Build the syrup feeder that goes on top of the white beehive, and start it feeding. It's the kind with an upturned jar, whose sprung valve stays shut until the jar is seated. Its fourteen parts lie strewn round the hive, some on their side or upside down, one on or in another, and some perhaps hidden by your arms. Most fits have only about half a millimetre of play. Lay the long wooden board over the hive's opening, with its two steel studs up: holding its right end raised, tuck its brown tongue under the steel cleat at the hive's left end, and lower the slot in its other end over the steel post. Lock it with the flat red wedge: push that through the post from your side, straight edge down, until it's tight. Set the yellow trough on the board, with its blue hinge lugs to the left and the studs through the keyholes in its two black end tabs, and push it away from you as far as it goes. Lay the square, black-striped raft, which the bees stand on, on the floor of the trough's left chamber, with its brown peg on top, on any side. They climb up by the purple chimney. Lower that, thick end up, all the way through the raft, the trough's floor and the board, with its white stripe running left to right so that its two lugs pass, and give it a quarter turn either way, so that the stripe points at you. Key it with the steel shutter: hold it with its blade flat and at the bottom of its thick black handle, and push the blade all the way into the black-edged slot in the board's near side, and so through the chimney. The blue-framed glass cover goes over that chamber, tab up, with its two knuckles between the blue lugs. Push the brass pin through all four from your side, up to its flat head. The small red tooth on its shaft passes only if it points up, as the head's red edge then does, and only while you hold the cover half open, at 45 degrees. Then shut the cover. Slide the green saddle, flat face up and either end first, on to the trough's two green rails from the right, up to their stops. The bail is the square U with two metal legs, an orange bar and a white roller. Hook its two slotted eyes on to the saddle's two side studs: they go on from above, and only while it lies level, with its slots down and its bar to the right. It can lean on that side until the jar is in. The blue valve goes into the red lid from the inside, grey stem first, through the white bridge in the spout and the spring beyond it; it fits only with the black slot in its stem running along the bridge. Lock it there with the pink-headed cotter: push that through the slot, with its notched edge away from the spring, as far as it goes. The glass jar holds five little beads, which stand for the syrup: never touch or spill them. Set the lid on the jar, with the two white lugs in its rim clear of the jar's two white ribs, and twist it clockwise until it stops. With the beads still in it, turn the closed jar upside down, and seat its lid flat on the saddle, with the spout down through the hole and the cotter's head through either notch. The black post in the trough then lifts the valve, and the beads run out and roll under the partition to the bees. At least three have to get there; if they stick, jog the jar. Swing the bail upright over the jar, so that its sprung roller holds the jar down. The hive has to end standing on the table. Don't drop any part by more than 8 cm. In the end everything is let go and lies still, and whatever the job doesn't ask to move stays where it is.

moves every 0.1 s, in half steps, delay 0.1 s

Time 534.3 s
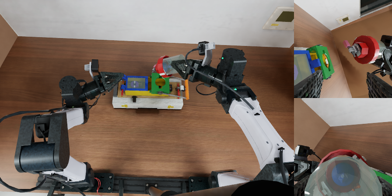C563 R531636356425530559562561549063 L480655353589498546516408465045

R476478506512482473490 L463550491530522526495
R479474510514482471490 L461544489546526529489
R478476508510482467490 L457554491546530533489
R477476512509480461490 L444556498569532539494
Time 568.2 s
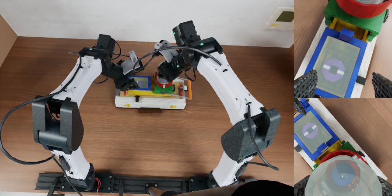C563 R522654360465587533567499574063 L494668357564576512529490405060

R496506500
R494504500
R492504501
R490502501
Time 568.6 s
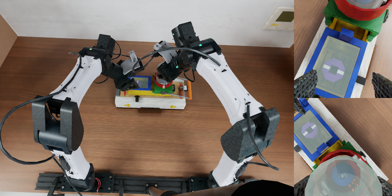C563 R521655360465588533567499574063 L494668357564576512529490405060

R488504501
R488504501
R490504501
R490502501
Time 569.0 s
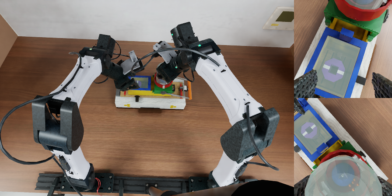C563 R521655360466588534568498574063 L494668357564576512529490405060

R490502501
R490502501
R490502501
R492502501
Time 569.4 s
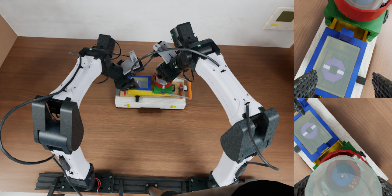C563 R521655360466588534568498574063 L494668357564576512529490405060

R494502500
R494502500
R494504500
R494502500
R496504500
R494502500
